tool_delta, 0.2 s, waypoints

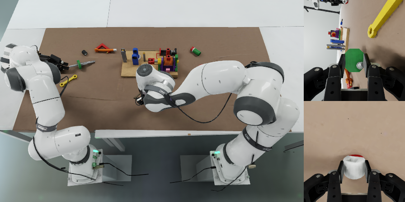R -40 1017 460, 0 100 0, 92 0 40, 40. L -574 998 716, 97 21 -15, -23 97 -11, 34. Camera 1049, -2 91 42, 100 2 0

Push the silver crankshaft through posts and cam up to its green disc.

R500500500500500499460 L492496510505494503499
